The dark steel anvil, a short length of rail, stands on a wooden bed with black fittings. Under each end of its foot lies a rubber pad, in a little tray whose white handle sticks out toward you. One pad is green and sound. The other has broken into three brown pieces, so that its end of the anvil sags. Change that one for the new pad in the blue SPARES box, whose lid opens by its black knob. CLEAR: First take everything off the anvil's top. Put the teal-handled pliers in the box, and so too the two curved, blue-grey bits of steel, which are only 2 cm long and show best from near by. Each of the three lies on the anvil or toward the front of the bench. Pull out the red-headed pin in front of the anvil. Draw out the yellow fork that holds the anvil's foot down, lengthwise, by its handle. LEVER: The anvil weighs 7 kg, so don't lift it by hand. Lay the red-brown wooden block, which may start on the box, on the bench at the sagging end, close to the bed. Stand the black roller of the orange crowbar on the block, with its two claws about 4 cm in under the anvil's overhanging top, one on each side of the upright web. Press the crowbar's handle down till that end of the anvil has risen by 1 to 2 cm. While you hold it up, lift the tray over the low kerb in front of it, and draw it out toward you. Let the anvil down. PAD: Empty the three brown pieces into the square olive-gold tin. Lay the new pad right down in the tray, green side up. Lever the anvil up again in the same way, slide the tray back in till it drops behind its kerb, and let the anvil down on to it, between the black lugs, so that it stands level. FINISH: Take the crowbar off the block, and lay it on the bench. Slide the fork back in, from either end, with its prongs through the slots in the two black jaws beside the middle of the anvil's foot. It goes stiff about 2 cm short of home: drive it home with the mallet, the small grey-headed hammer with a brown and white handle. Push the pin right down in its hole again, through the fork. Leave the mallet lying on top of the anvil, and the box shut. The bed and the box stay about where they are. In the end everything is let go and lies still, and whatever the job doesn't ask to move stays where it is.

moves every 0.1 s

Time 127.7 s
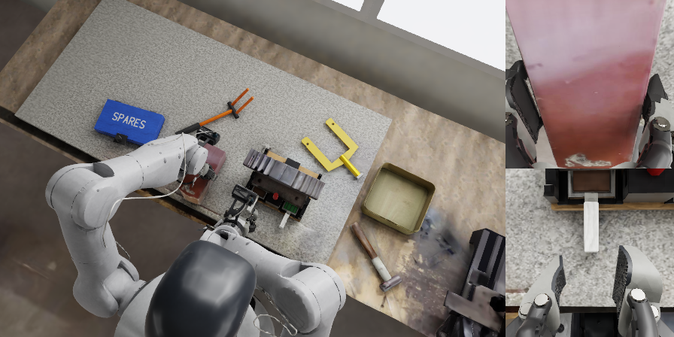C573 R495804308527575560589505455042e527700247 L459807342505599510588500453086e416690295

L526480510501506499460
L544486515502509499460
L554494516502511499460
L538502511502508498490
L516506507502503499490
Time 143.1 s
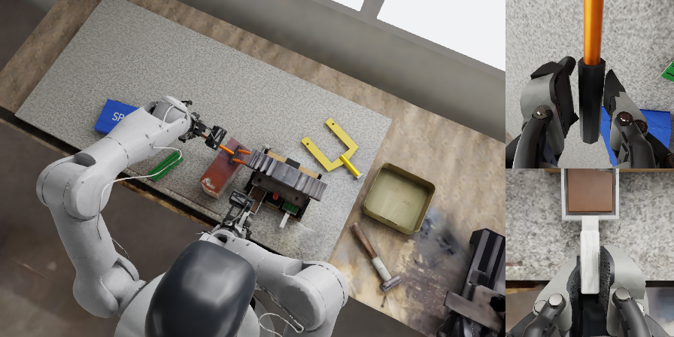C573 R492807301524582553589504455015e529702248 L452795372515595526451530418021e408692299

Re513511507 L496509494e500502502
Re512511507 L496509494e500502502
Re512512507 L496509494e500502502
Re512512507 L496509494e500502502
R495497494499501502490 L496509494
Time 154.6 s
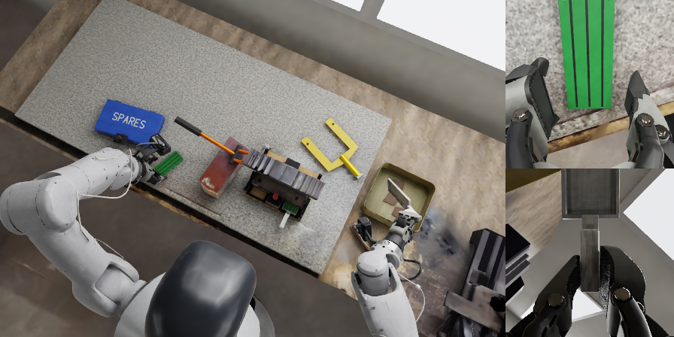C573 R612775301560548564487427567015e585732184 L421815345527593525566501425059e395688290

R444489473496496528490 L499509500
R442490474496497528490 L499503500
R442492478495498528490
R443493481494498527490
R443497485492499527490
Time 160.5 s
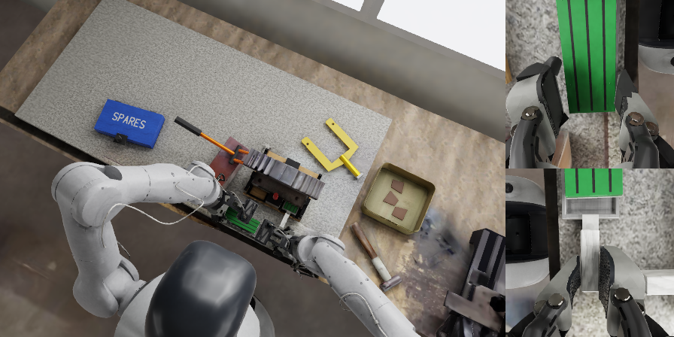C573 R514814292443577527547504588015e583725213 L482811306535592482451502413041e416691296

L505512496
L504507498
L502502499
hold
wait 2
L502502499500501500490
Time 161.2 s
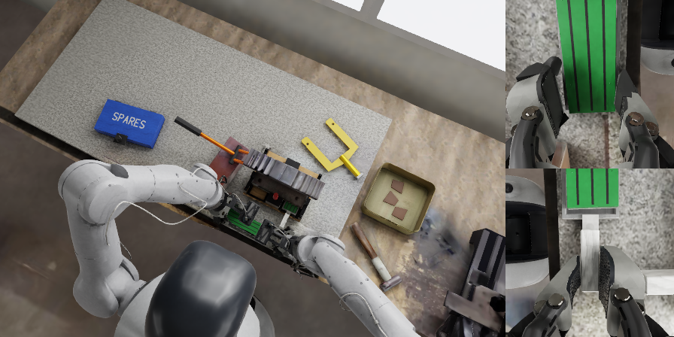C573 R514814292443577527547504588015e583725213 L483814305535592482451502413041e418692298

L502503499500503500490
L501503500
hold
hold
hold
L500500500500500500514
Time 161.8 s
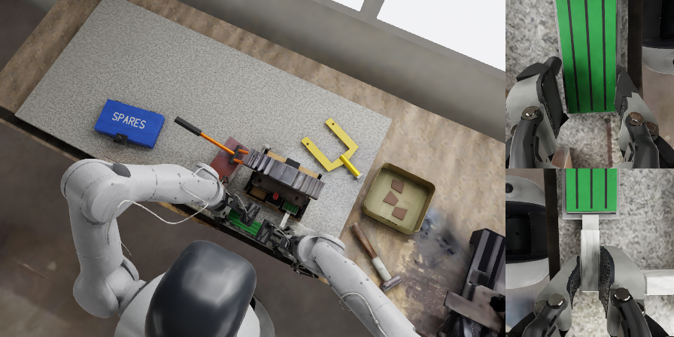C573 R514814292443577527547504588015e583725213 L484815305534592481449502414042e419693299

L500500500500500500514
L500500500500500500512
hold
hold
hold
L499485502
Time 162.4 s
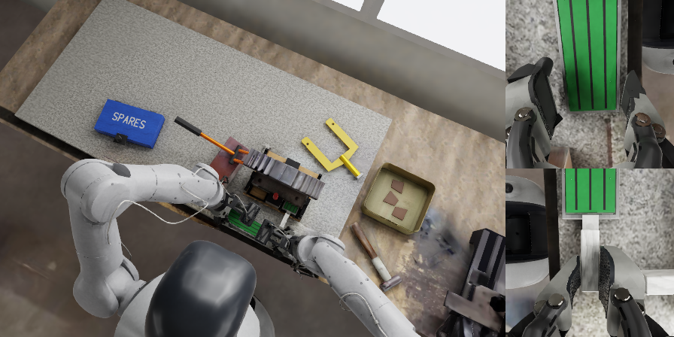C573 R514814292443577527547504588015e583725213 L484814305534592481448501414054e418692298

L498469504
L488458529507499504500
L477455551513498509500
L473459563516497510500
L473466562516498510500
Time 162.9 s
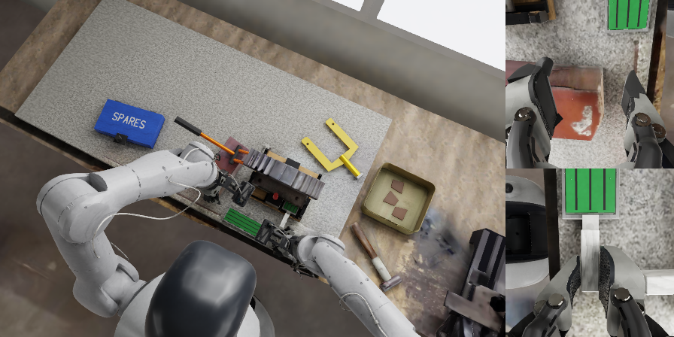C573 R514814292443577527547504588015e583725212 L474796323522597496449508414054e413685288

R500488494499506499490 L472474559516498511500
R500476489498511497490 L474476557516498511500
R497468487498514496490 L472477558516498512500e503500500
R496467488498516496490 L470476562517498512500e503502504
R489469491496522498490 L473479556515498511500
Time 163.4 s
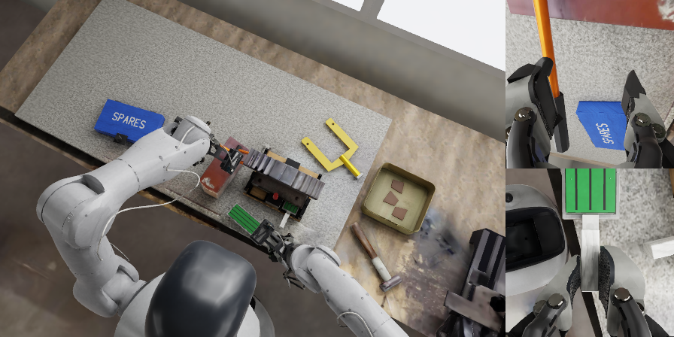C573 R513802286455581536569507572015e581718205 L460784353501597525448522417054e415684286

R483472494495528498490 L475481550513498510500
R479475494494529497490 L482487536509498508500
R478477494494529497490 L487491525506498506500
R477479497494529498490e478477528 L493496512503499503500
R476480498494528498490e473478532 L497499504
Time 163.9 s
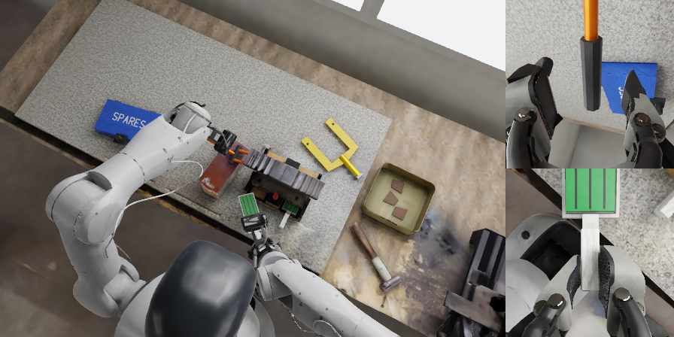C573 R504790283481587544597511520015e571706212 L453779367491593536447526419054e418685287

R473487505494529500490
R471493513496529501490
R468500515496529503490e446474538
R468501517496531502490e427462524
R475504519497530501490e420461512
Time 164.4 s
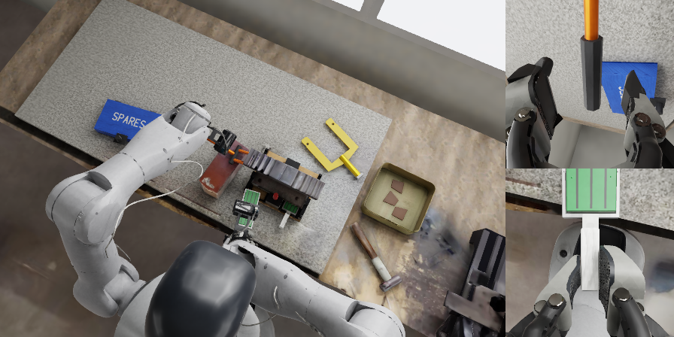C573 R489788287497591541593517468015e551696228 L453779367491593536448526419054e418685287

R480508520498528500490e418468506
R494514516500516497490e443482503
R505518511501504496490
R506513503
R503506501e494498499
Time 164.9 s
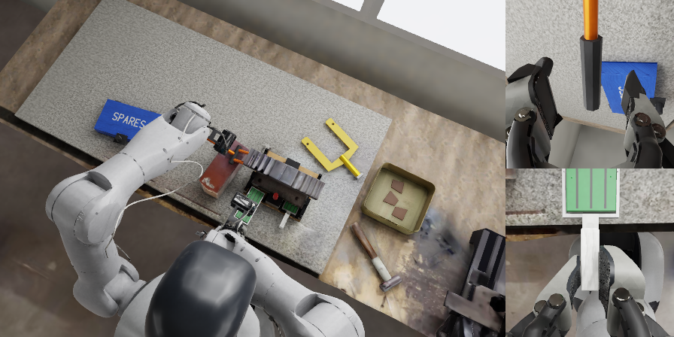C573 R486794292506592539586515451015e531690231 L453779367491593536448526419054e418685287

Re495497497
R503500501
R502499501
hold
hold
L498511505500500500486
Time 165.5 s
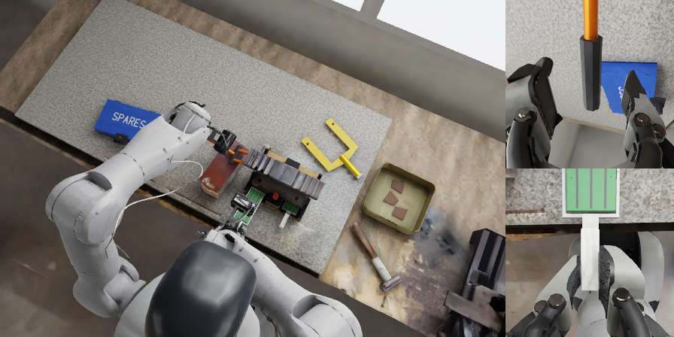C573 R486794292506592539586515451015e530689230 L453779367491593537448527419051e418685288

L496522509500499500486
L495526509500499500491
L497521508
L499511503
L499504501
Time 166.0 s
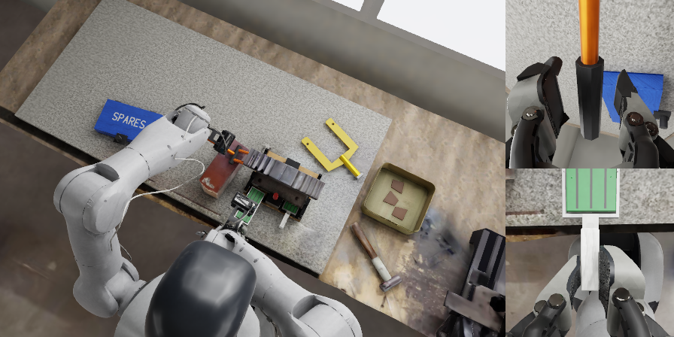C573 R487794292507592539586515451015e530689230 L451788370490592537448527419041e420688292

L500500501
hold
L501500501500500500460
L501500501500500500460
L500500500499500500474
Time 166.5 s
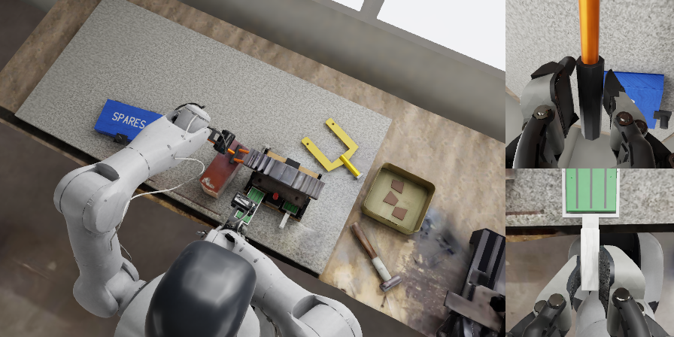C573 R487794292507592539586515451015e530689230 L451788371490592537448527419021e420688292

L500500500499500500480
L501500500500500499480
L501500500500500499480
hold
hold
L500504501499501497490
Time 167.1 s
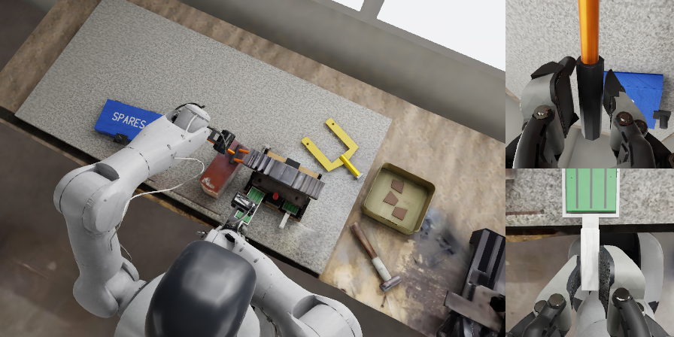C573 R487794292507592539586515451015e530689230 L451788371491593536448527419021e419688293

L499507501498502494490
L497511500496501493490
L496513499496500493490
L496515499495500493490
L496515498495500494490
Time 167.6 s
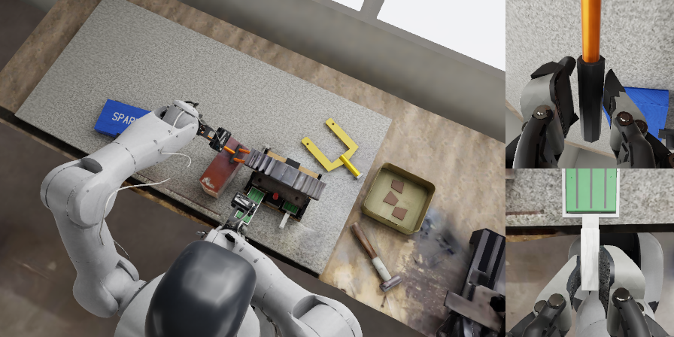C573 R487794292507592539586515451015e530689230 L451791372503594533449530419021e411690296

L496516497495499495490e493505507
L496515497496499495490
L496514497496499496490
L497514496496500497490
L497514496496500497490
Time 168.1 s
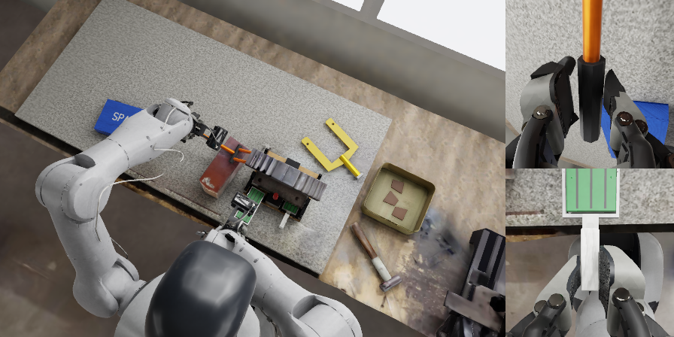C573 R487794292507592539586515451015e530689230 L451794372511595530452531418021e408692298

L497514495496500497490
L497513495496499497490
L497511495497499499490
L498509495
L498508495
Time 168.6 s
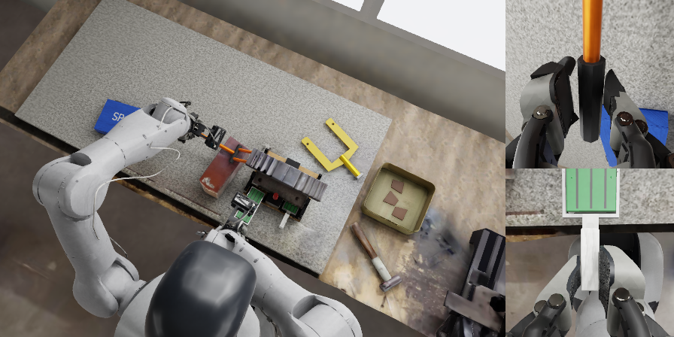C573 R487794292507592539586515451015e531690231 L451795373514595528453531417021e406693299

L498508495
L498508495
L498508495
L498508495
L498508495
Re512506507 L498508495
Re523514515 L498508495
R496502498e528519519 L498508495
R495502498e525519517 L498508495
R495502498 L498508495
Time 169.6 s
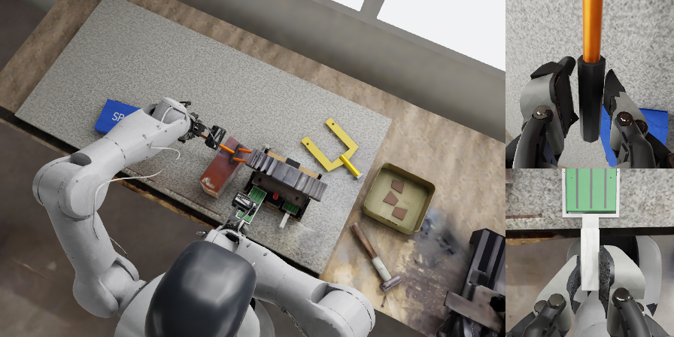C573 R487794292508591540586514451015e539695236 L451795373514595528453531417021e406693299

R496501498 L498508495
R498500499 L498508495
L498508495
L498508495
L498508495
L498508495
L498508495
L498508495
L498508495
R500504500 L498508495
R500508500502500499490 L498508495
R501510499e481489494 L498508495
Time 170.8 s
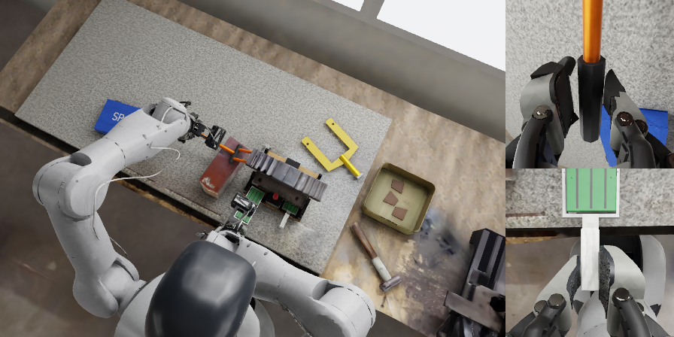C573 R486796292506591541586516451015e539696237 L451795373514595528453531417021e406693299

R502511498501499498490e476486491 L498508495
R506507501502499496490 L498508495
R506507501502499496490 L498508495
R505506502501499495490 L498508495
R505506502500499494490e477493496 L498508495
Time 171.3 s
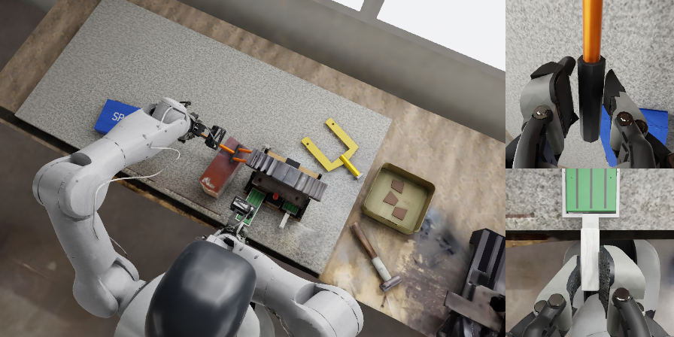C573 R487800291510590542587512453015e531693236 L451795373514595528453531417021e406693299

R504505505500498493490e470492496 L498508495
R505504508500498490490 L498508495
R505506511502499493490 L498508495
R505508512505500496490 L498508495
R507509514506500496490e484502504 L498508495
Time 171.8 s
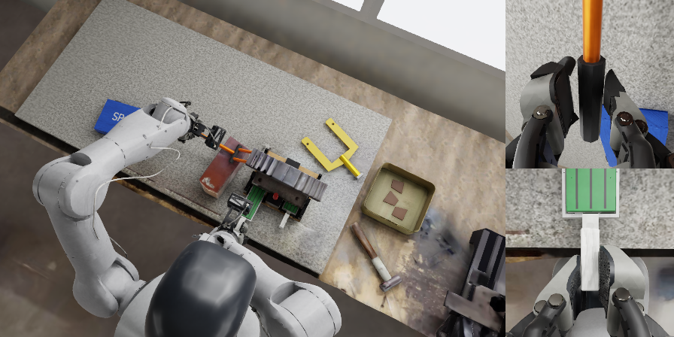C573 R489803296518587546589506455015e521692237 L451795373514595528453531417021e406693299

R509511514505500496490e485504507 L498508495
R510510516505500496490 L498508495
R509509517505500497490 L498508495
R509508517504500497490 L498508495
R509506518504500498490 L498508495
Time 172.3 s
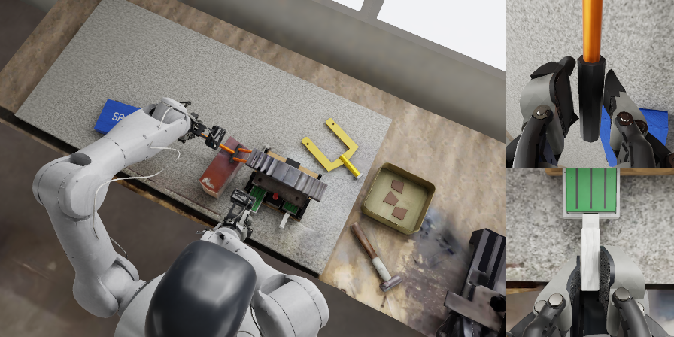C573 R493807303522582553589505455015e517694241 L451795373514595528453531417021e406693299

R510505518503501498490e510512515 L498508495
R510505518503501498490e513513516 L498508495
R508504517 L498508495
R507504514502500499490 L498508495
R507502512 L498508495
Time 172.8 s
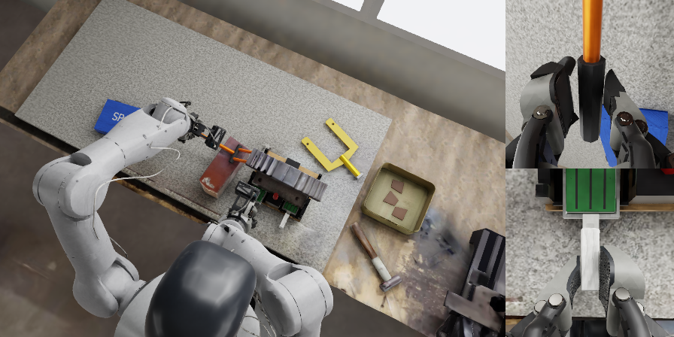C573 R497809311524579556589505455015e520699246 L451795373514595528453531417021e406693300

R506502510e509508508 L498508495
R505502508501500499490e510508507 L498508495
R503502507502501500490 L498508495
R503502506 L498508495
R504502506 L498508495
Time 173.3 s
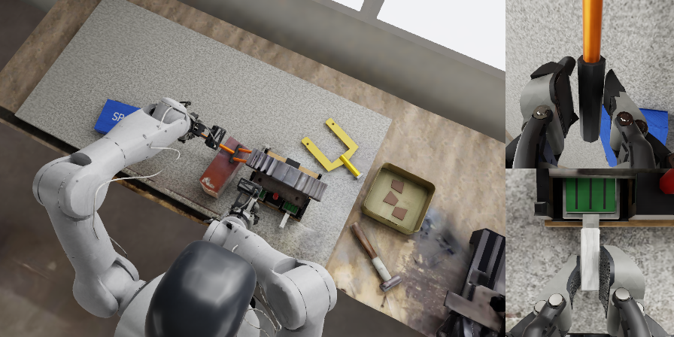C573 R498810314525578557589505455015e522701248 L451795373514595528453531417021e406693300

R503501505501500499490 L498508495
R501503503502500499490 L498508495
R501505501503500498490e503508507 L498508495
R501506499503500498490e505509508 L498508495
R500504499 L498508495
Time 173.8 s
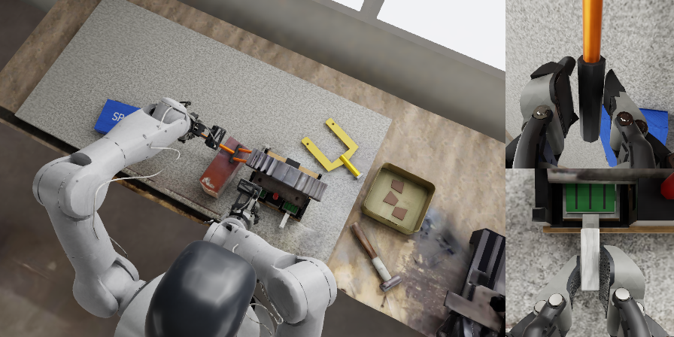C573 R499812315526575561589504455015e523703250 L451795373514595528453531417021e406693300

L498508495
L498508495
L498508495
L498508495
L498508495
L498508495
L498508495
R500499500500500500526 L498508495
R500499500500500500526 L498508495
R500500500500500500521 L498508495
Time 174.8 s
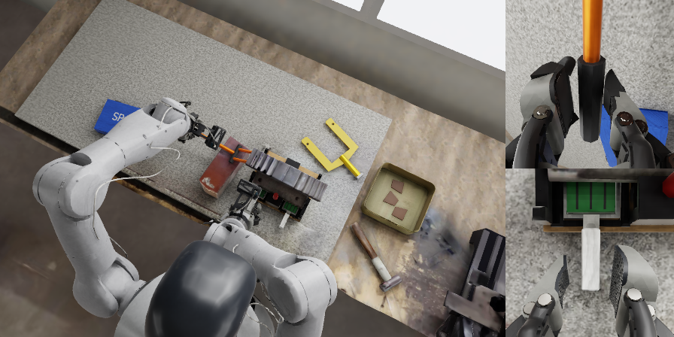C573 R499812315526575561589505455037e523704251 L451795373514595528453531417022e406693299

R501500500500500500505 L498508495
L498508495
L498508495
L498508495
L498508495
L498508495
L498508495
L498504495499500503490
L498501495500500505490
R497486495 L499498495501500507490
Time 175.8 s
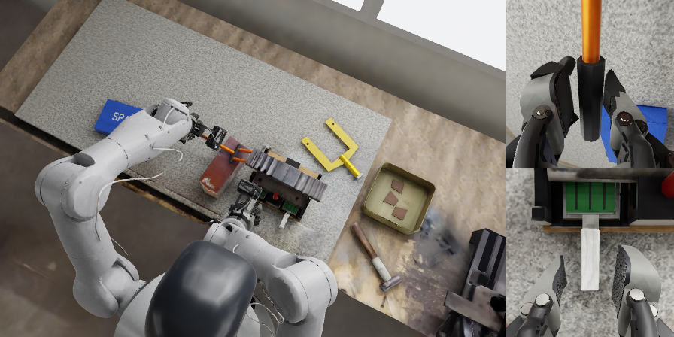C573 R499811314526575560589505455040e524703249 L450795372510595529453530417021e408692299

R495472489 L500495495501500507490
R503456494 L501494496502501506490
R514449501500498500500 L502494496502501506490
R531445513501497499500 L503494495502500506490
R541445519502496499500e531482460 L504494495502500506490
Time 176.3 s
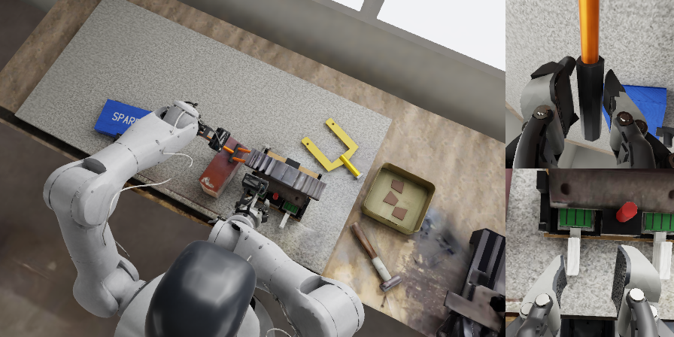C573 R506791314525576560592502460040e535695237 L450791372499594534449529419021e414689295

R552455523501492498500e529485460 L504492495503501507490
R560461526501487495500 L505490495503501509490
R562475524500485494500 L504485497504500510490e527494484
R561481523501484494500e516497477 L503482500506500510490e527495483
R563488523500482493500e513500484 L495480505506500510490
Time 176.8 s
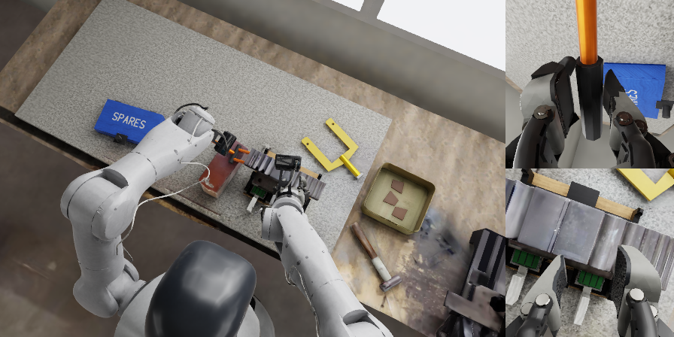C573 R533777327512574566599493490040e547692223 L451785370484590540445526421021e424687289

R567490524500480491500 L489481507505501509490
R565497523499480491500 L479485512503500505490
R561504522499481492500 L472490515
R558515522499481492500 L477502522501494496490
R558524522499480492500 L486512526501488491490
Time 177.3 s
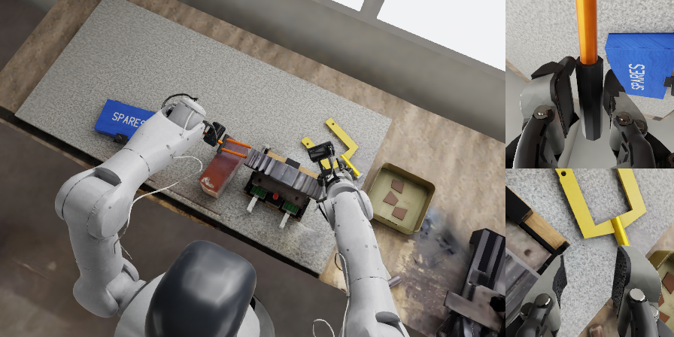C573 R561777339497574567592476531040e556698225 L442782378481588543448528419021e421688291

R552540518499481493500 L496528526500482485490
R547552516499482493500 L500538526499478481490
R536556511498485495500 L500546515495479480490
R531553510498488496500 L498548506493480479490
R521539507499491497500 L497545500493485482490
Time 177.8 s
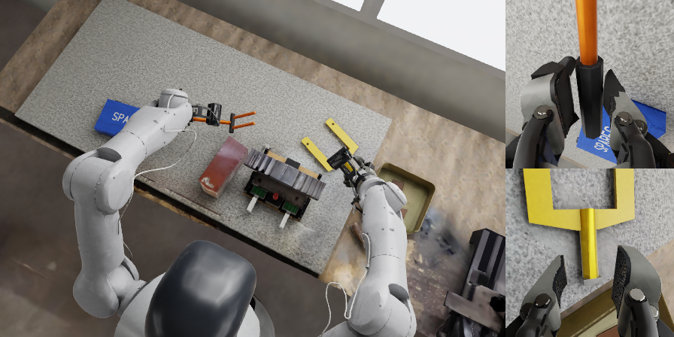C573 R580799346485576563576468556040e564714237 L443801386499594533491533406021e418698304

R516529505499494497500 L497539499494489486490
R507514504500497499500 L499529499497494492490
R502505502 L500522499499498497490
L502518499
L501518499
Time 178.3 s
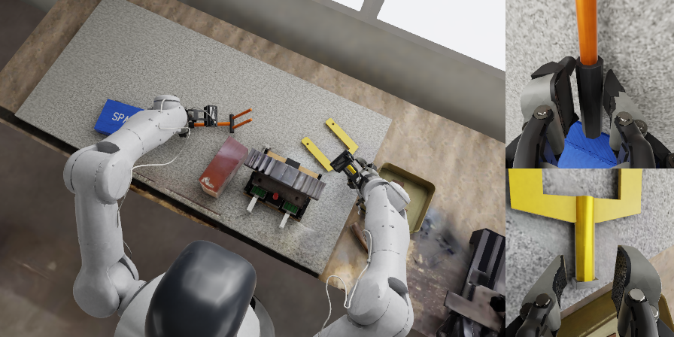C573 R583805347484576562573467559040e566719240 L442814385506595530501530404021e415704310

L501510499
L501503500
hold
hold
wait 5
R499509505 L500500501500500500523
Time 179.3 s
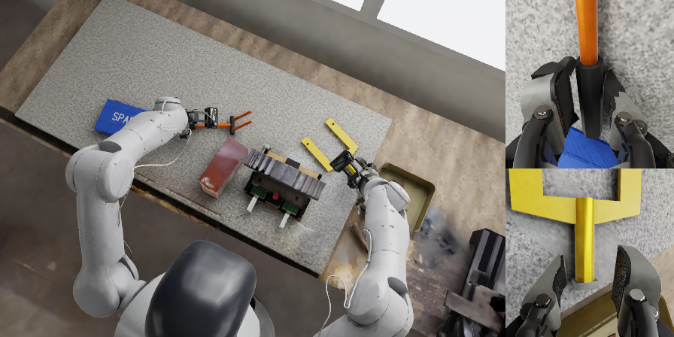C573 R583805348484576563573467559040e565720241 L443816385506595529501529404022e415705311

R498517510 L500500501500500500523
R497522510 L500501500500500500520
R497521509
R498517507 L498489495
R498515506 L497476491
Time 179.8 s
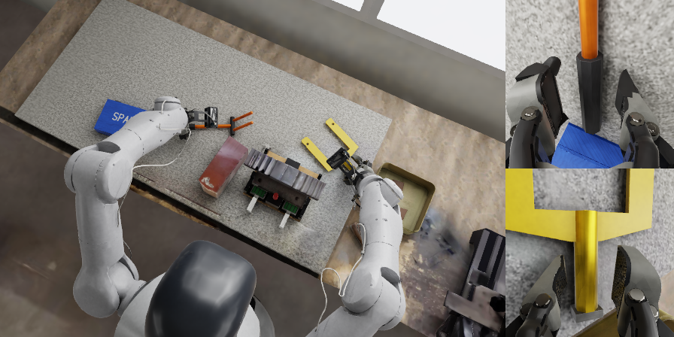C573 R582813352484576563573467559040e565726246 L443813384507595529501530404043e415704310

R499509504 L498480494
R499504501 L499493498
L498502497
L498502498
L498502498
L498502498
L498501498
L498501498
L498501498
L498501498
L498501498
hold
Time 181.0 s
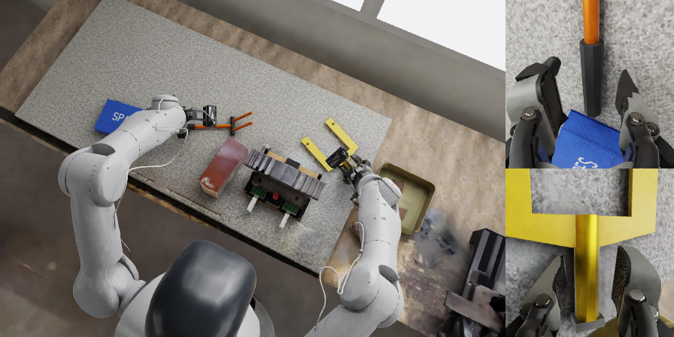C573 R582814353484576563573467559040e564728247 L442810384507595530501530405043e413701307

hold
hold
hold
R500501500500500500460 L508494486499497495500
R500501500500500500460 L515488473498494490500
R501500500500500499473 L524479458497492485500
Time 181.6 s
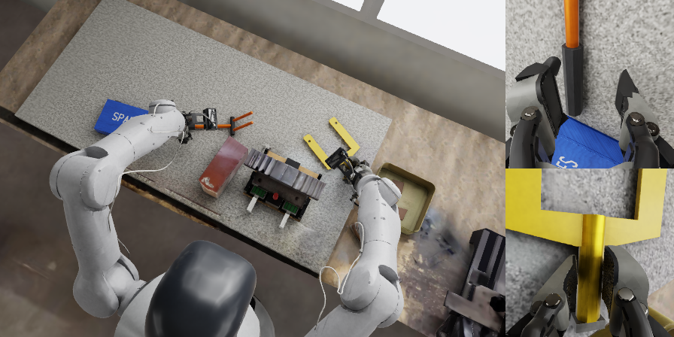C573 R581815353483576563573467559021e564727247 L446807376514595528510527404043e410697304

R501499500500500499480 L530474449497491482500
R501484500500500500480 L533472445497491480500
R501469500500500500480 L533473445497490480500
R511459491502497499490 L534476448497491482500
R519459479503494498490 L537479450498492484500
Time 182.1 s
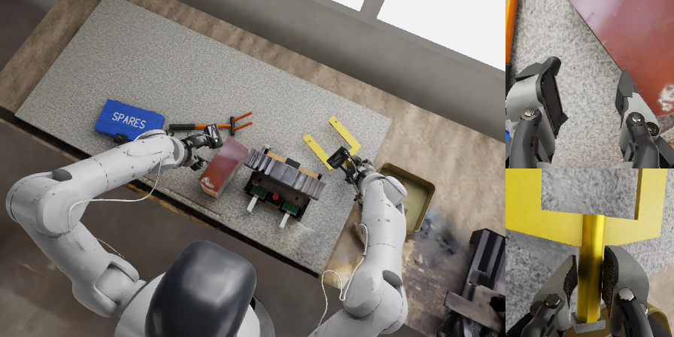C573 R582805349481577561571468563021e565722242 L462795350539588528535514407043e398687290

R533471460503491498490 L542484454498493486500
R540478449504489498490 L546489455498495488500
R540484442504489499490 L551495459499496490500
R534484441503488499490 L555499461499496492500
R517486439503487500490 L559505464499498495500
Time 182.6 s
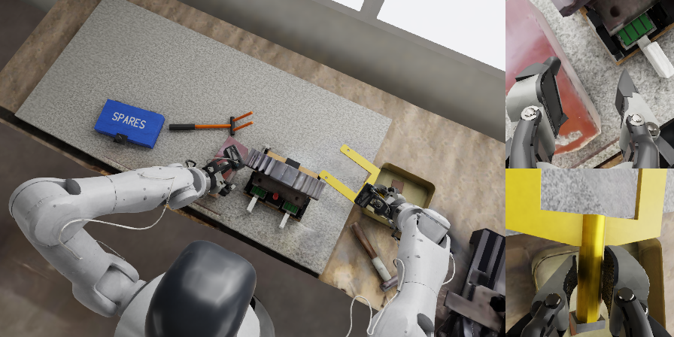C573 R596798322469576557552463577021e574716223 L487791331552580532548504412043e402685287

R503487438503486500490 L561508466499499497500
R486491450502488501490e500484463 L556508471500499497500
R479493464501491501490e495483474 L551507474500499497500
R473499486499494500490 L537506481
R472502504 L527504487
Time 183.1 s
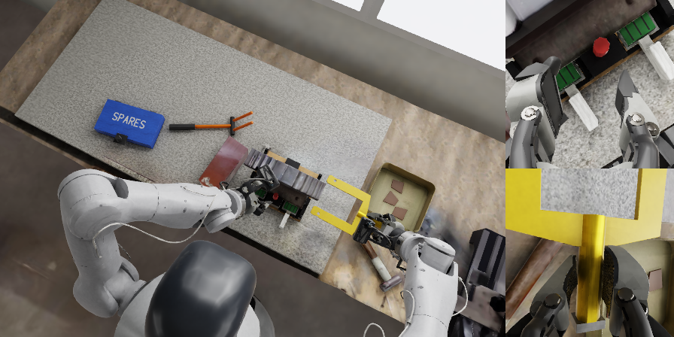C573 R587798304459575551540464585021e575711210 L510794318554578532550501413043e420687291

R469505515499499501490 L513502495
R467506518 L506500498
R472507516499499500490
R477506512498499501490
R489502508
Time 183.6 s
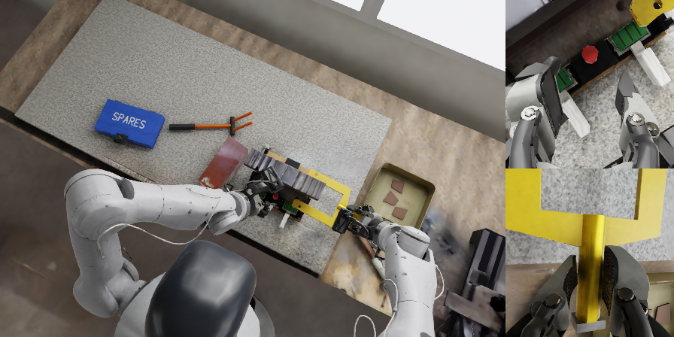C573 R574801310457576549540467586021e573709215 L512794317554578532550501413043e422688291

R496499504
R501498502
R501498503
R501497503
R501497503
R501497503
R501497503
R502497503
R502497503
R501497503
R501497503
R501497503
R501497503
R502497503
R502497502
R501498502
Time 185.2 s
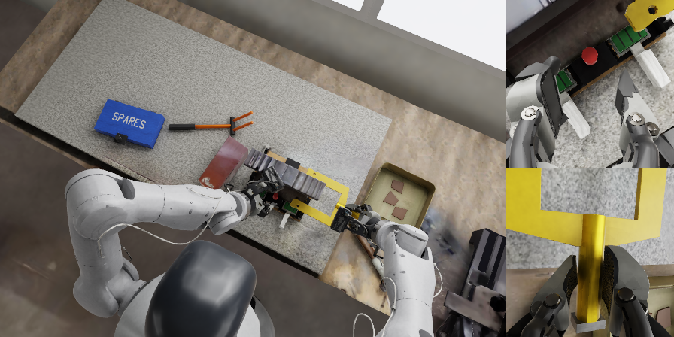C573 R573801310457576549539467586021e572709216 L513794318554578532550501413043e422688291

R501498501
R501498501
R501498501
R501498501
R501498501
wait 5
R497503501499499499490
R495506502498498498490
R493508503498498497490
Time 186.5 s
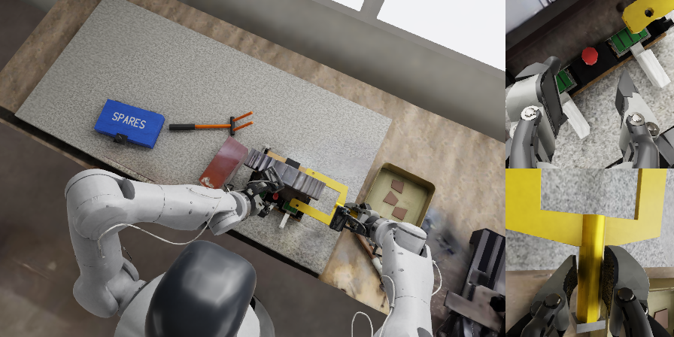C573 R573802311458577547538467587021e572709217 L513794318554578532550501413043e422688291

R493509502498498497490
R492509502
R492511501
R493511501498500499490
R493510501
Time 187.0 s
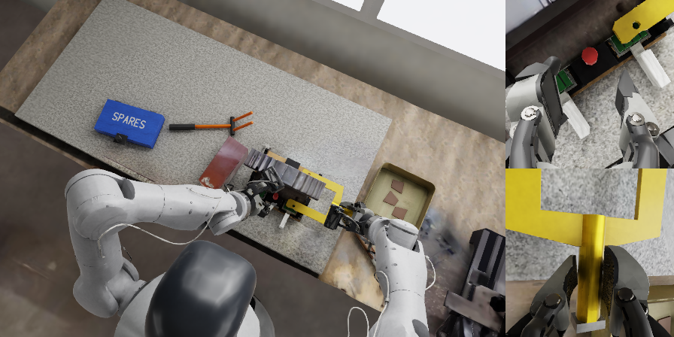C573 R570805313460579545536468588021e571709220 L513794318554578532550501413043e422688291

R493507502
R494506501499500499490
R494505501
R493504502499499499490
R494503502
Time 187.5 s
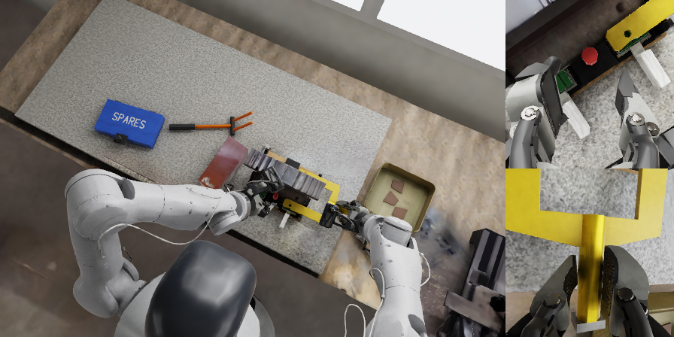C573 R568807314461581545535468588021e569709222 L513794318554578532550501413043e422688291

R494503501
R495503501
R494503501
R494503501501500502490
R493503501502500504490
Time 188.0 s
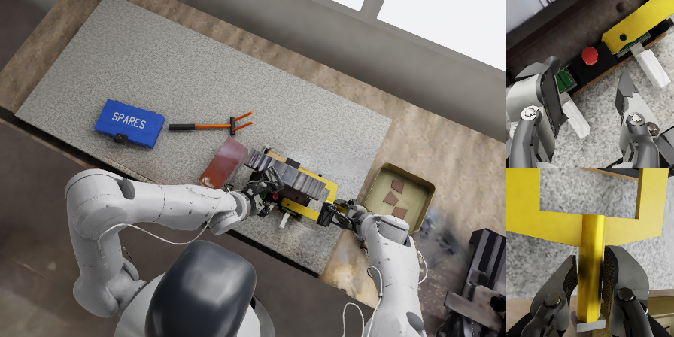C573 R566807315461580545535468588021e569709223 L513794318554578532550501413043e422688291

R493503501501500503490
R492502502
R493502502500500501490
R493502502
R493502502
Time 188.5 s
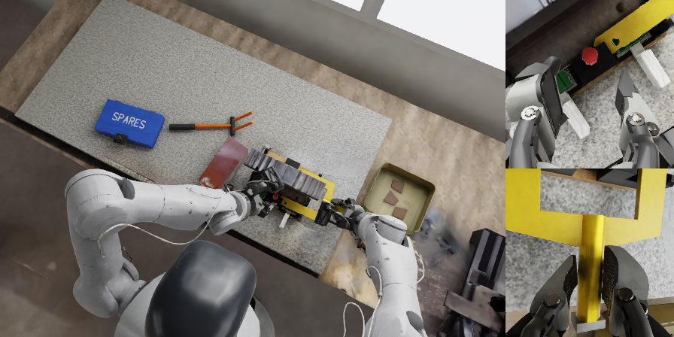C573 R564808316459579546536468588021e569709224 L513794318554578532550501413043e422688291

R494502502500500501490
R496502500
R497502500
R498502499
R498501499
R498501499
R499501500
R499501500
R499501499
R499501500
R499502499
R499502499
R499501500
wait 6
R499501499500500500526
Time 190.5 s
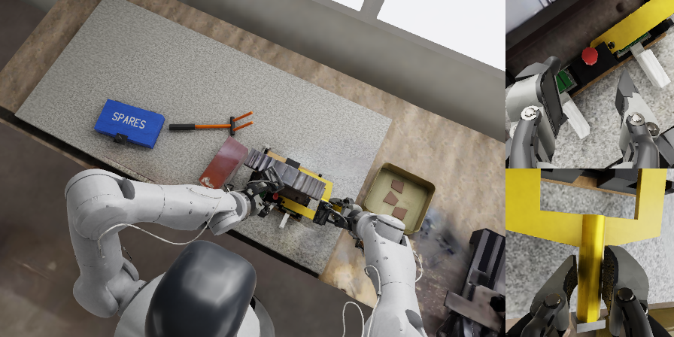C573 R563808316458578546536468588022e569710224 L513794318554578532550501413043e422688291

R499501499500500500526
R500501499500500500522
R500501499500500500505
hold
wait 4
R504487495
